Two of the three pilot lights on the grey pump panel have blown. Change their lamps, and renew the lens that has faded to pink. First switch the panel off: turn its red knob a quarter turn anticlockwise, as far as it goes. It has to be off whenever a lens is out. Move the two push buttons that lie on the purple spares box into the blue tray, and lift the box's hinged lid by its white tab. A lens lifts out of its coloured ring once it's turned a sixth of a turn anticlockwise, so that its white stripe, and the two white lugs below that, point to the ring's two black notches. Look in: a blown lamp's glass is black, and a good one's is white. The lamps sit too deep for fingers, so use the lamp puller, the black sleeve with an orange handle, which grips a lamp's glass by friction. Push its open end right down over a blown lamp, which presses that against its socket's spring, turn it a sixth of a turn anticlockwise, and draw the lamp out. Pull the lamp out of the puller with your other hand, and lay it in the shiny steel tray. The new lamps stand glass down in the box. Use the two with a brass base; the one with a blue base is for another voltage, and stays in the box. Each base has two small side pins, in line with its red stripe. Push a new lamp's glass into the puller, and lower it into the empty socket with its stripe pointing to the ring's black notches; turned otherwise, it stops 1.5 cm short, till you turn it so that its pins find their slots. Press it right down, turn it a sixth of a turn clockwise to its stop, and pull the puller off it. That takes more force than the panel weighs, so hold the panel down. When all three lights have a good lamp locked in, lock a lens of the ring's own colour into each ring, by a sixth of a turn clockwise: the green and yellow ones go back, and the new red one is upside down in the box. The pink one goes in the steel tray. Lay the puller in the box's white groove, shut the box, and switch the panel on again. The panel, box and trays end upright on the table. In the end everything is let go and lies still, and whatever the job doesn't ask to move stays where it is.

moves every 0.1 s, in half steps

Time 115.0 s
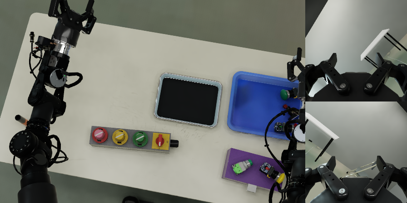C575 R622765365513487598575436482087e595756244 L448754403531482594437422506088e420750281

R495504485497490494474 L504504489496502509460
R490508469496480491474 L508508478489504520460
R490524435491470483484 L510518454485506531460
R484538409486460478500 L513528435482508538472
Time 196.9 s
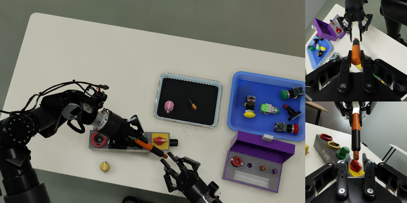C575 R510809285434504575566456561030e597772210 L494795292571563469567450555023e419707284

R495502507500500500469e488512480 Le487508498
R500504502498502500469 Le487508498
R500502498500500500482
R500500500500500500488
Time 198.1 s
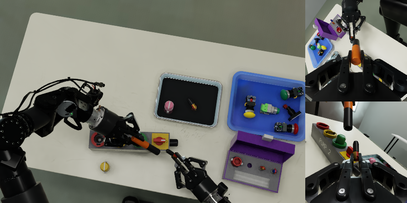C575 R520814288438519576567461564013e600769206 L492793294571563469567450555023e416707283

R566492598468512479490 Le487508498
R567510612466512478490
R574518619463516476490
R578518616463518474490
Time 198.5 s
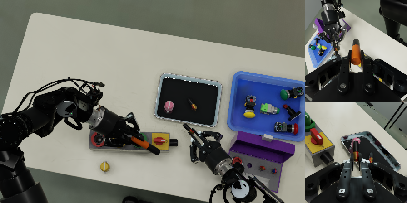C575 R535819309453551572568470567013e604762219 L492793293571563469567450555023e415708283

R575506611461520473490
R572492607459524473490
R548484597462524472490
R526486587465522474490
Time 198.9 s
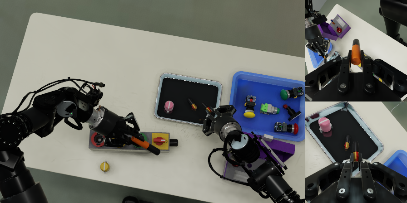C575 R549822327477580555575478563012e597756240 L492793293571563469567450555023e415708283

R499518571470518479490e427408635
R509540574479516471490e397436614
R499550549486510480490
R490554526490506488490
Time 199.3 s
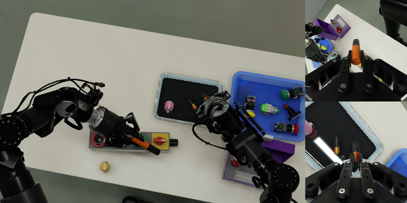C575 R550832337494590543578477558012e581746259 L492793293571563469567450555023e415708283

R496552509493504495490
R496542503
R502526500500500498514e483500507
R500510498500500498513e491492506
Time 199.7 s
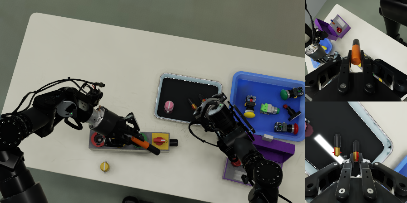C575 R549839337496591541579478558018e574749261 L492793293571563469567450555023e415708283

R503496506502498498511
R500498502
hold
R503498504
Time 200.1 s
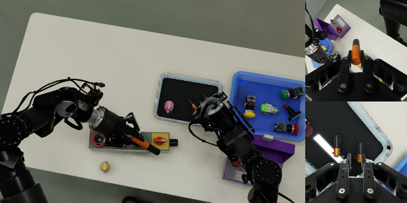C575 R549839337496591541578477558025e574748262 L492793293571563469567450555023e415708283

R502498502
R500472490500500500505
R502448475500500500505
R516416467501498504500
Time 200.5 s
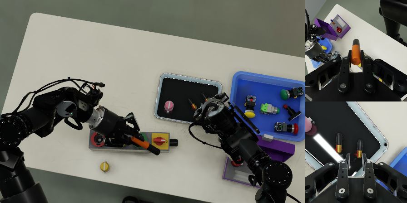C575 R549832334495591541578478558029e581743260 L492793293571563469567450555023e415708283

R531402456501498506500
R556388447503498504500
R562384436501496506500
R572392426501498508500
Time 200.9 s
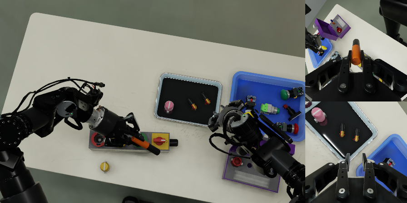C575 R556813323490591540578482560029e597727253 L492793293571563469567450555023e415708283

R579402419502498510500
R587428405500498510500e568422380
R594448400500498512500e554434368
R595484396500498512500
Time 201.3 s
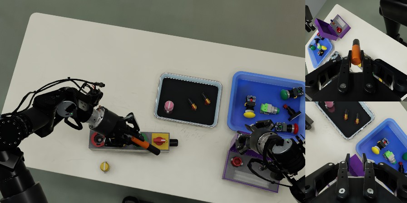C575 R574798301480590540576489564029e612712227 L492793293571563469567450555023e415708283

R597514395501500514500
R589556397496500513500
R582582404496500511500
R568604417496500511500
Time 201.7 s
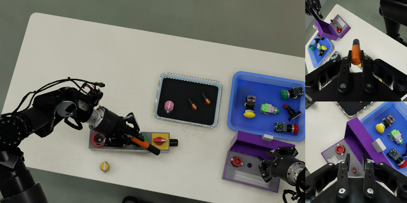C575 R589807285472587540575494566029e616712210 L492793293571563469567450555023e415708283

R558614427496500509500
R534596449495500505500
R517574469494500503500
R504536489
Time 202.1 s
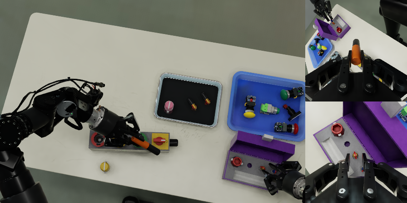C575 R597826275468586539575499566029e616718214 L492793293571563469567450555023e414708282

R501514494
hold
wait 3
R493520507 L498490498497494494490
R485540517 L493480495494486489490
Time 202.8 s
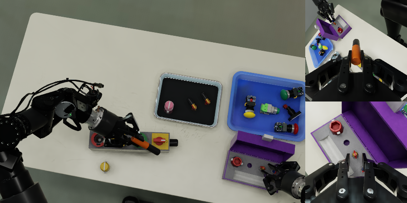C575 R597829276468587538575499566029e616720217 L491791293574561470565449557023e412708281

R484534513 L488470492488474480490
R489520506 L486466490483468473490
R496508503500500500470 L482466489478466467490
R498502502500500500470 L481466487476464466490e431538455
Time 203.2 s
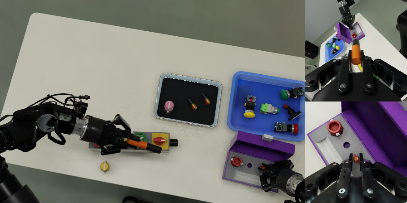C575 R595833277467587538575500566015e616723220 L489784291590540482539447575023e401711275

R500500502500500500483 L481468485476468468490e437540454
R500500502500500500488 L477470488476470468490
R500500500500500500488 L482478489482480477490
R500500500500500500488 L486484488487488486490
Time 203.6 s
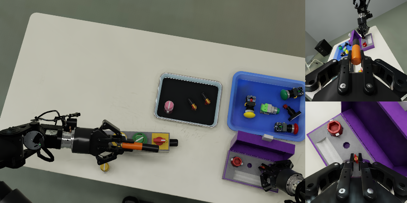C575 R595833277467587538575500566013e616722220 L486778288598521494515453587023e393717268

R500478500 L493490495495494493490
R500456500 Le487512486
R499446504503502506490 Le488514488
R495448505504506509490
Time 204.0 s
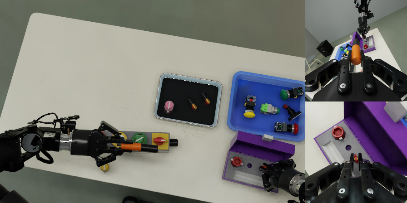C575 R594825277466586538576502565013e616719216 L486777288598518495513454588023e390718266

R462454505502516522490
R428456507502524534490
R391468501502526542490
R367478497501526549490
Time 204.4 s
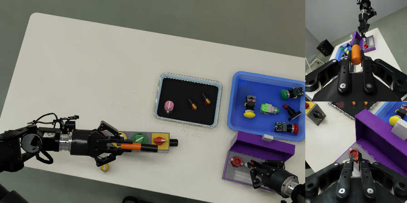C575 R577817279452574547584521551013e616718213 L485777288598518496512454588023e390718266

R354484488497524551490 Le490514490
R353486486495522552490 Le490516488
R355480483492520556490 L496504503
R359474483490518559490
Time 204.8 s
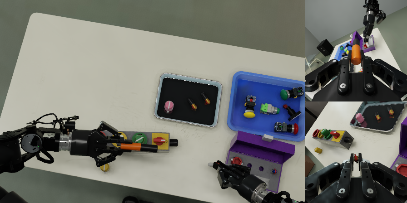C575 R548812278436553556576555535013e616726218 L485778288598519496512455588023e389720265

R370458487488516559490
R381446491487514561490
R405432505487510563490e491554506
R423424510487508563490e491550497 Le492512489
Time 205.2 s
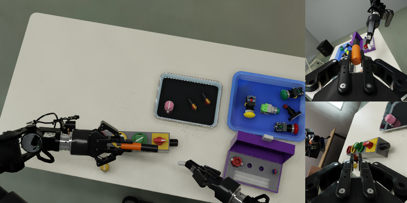C575 R526799279423526559546586522013e614737222 L486777288598518495513454588023e389720265

R449422523485506562490 Le490514488
R462422527483500562490
R474434535486498557490
R475446533487496553490e481572475
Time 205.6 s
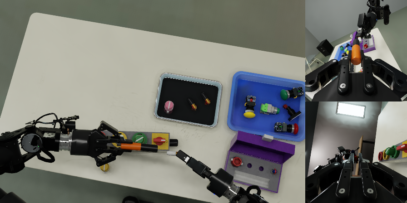C575 R519785284418501558509599512013e612744223 L485778288598519496512455588023e388721263

R479470520489496541490e479578461
R485492509491498528490
R490502502494498513490
R496500501 Le495508493
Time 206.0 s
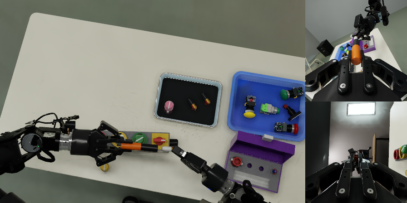C575 R515781287418487556488599506013e609755218 L486777288598518495513454588023e388722263

Le495508493
hold
hold
hold
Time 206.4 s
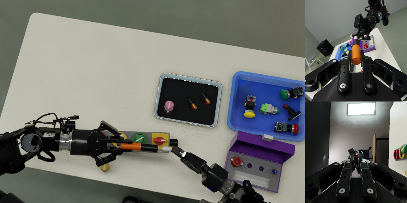C575 R515781287418487556488599506013e609755218 L485777288598519496512455588023e387723262

hold
hold
hold
hold
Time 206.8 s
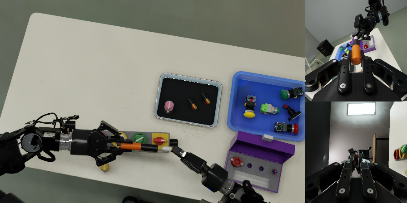C575 R515781287418486556487599506013e609755218 L486777288598518496512454588023e387723262

L504500499
L508500501
L512498498
L514496498
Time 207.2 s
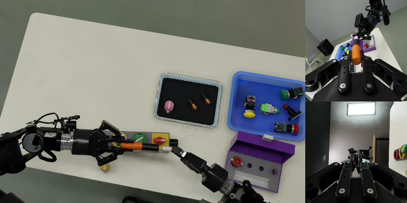C575 R515781287418486556487599506013e609755218 L487778289598519496512455588023e388723263

L516498497
L518500497
L513500496e500516500
L513500496e500518498
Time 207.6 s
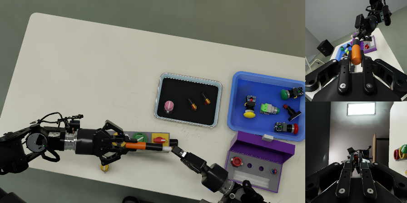C575 R515781287418486556487599506013e609755218 L489777289598519496512454588023e388725263

L513502496
L513502494
L513500496
L515500495
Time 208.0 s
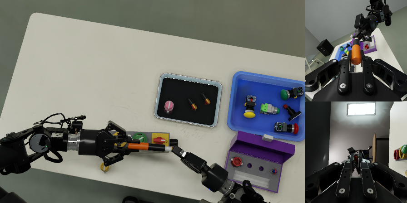C575 R515781287418486556487599506013e609755218 L491778288598519496512454588023e388726264

L513500496
L514500498
L516500497
L515498495
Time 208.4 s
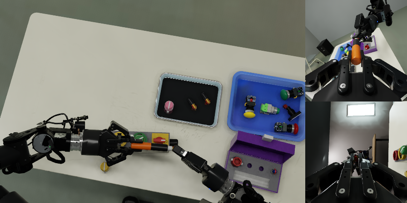C575 R516781287419487557488599506013e609755218 L493779288598519497512454588023e389727264

R495498497 L517498493
R495498497 L519498494e505518503
R495498497 L517498493e502516502
R495498495 L509496492
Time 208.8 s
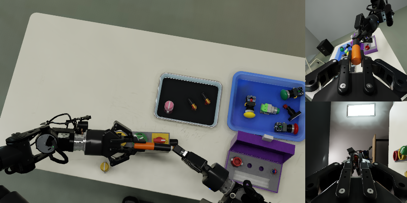C575 R516781287419487557488599506013e609755218 L495779289598519497512454588023e389729265

R495498495 L507496493
R495498495 L507496493
R495498495 L505496493
R495498495 L505496493
R495498495 L505496493
R495498495 L505496493
R495498495 L505496493
R495498495500498502518 L505496493
R495498495500498502518 L505496493
R496500499500500500514 L505498495
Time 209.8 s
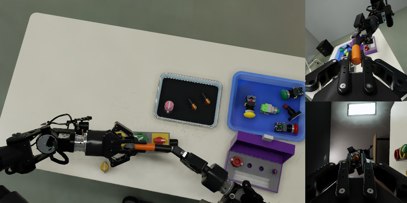C575 R515781287418486556487599506028e609756217 L496779288598519496512454588023e389729265

hold
hold
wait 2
R514504489501500496510 L478496514498500502490
R529506481503500493510 L458494528497500507490
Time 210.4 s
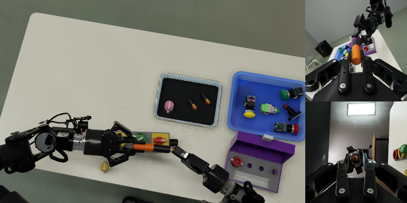C575 R517781285418487556489599507035e609755216 L493778289598519494514456589023e389727264

R520508486508504476506 L439496545495496527490
R503512495515506457500 L432496549490494545490
R483508505519502448500e511478492 L442490541490492548490
R472510513521500445500e505490505 L459494530492492548490
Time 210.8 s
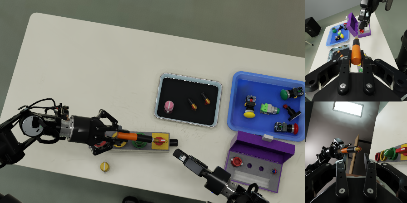C575 R516785285418508557522596517039e612751213 L481779296587548495522470593023e387717261

R466514516523498445500 L475494519494494544490
R462518517522494443500 L482496515495492540490
R459520520520488444500 L484500511494490546490
R456520518521484445500 L488502510493490552490
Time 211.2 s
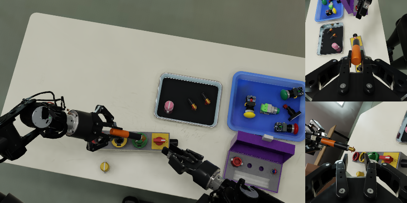C575 R511791288424532557555578530039e611750220 L476781298570571496522484596023e390707262

R455524518521482445500 L492504510496490558490
R453528519519478446500 L491510508497488562490
R449532521517474448500 L492522501496486560490
R449538523517472448500 L492534503498484559490e620444548
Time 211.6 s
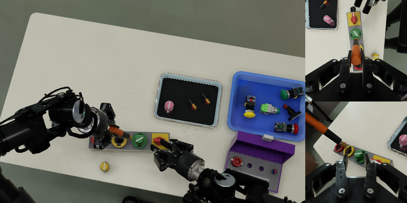C575 R502800293436558551576541550039e601751239 L473786300529596498512498599023e408695272

R447550524515470447500 L494554501500486557490e632460547
R444556526511468447500 L492566503504488554490
R444558528508468454500 L497562496500492536490
R448558526507468460500 L496550501502498524490
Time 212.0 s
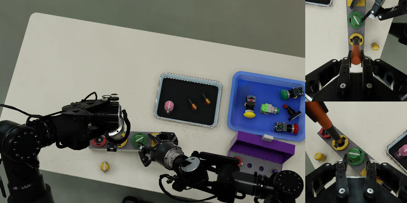C575 R492813298450576542572510569039e584749256 L472797300499600500504500600023e432689279

R463542519505476471500 L496528501500498512490
R476524512503484481500e444460540 L495510497e537486493
R489512506502492489500e470464526 Le525484490
R497498507503496495500 L497496505
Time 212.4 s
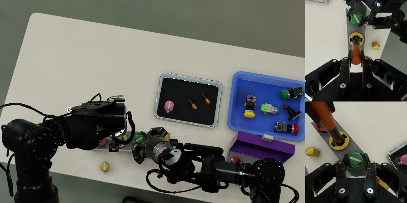C575 R488818300456581539565500576039e574745263 L472800300496600500503500600023e439689279

L498498500
hold
hold
hold
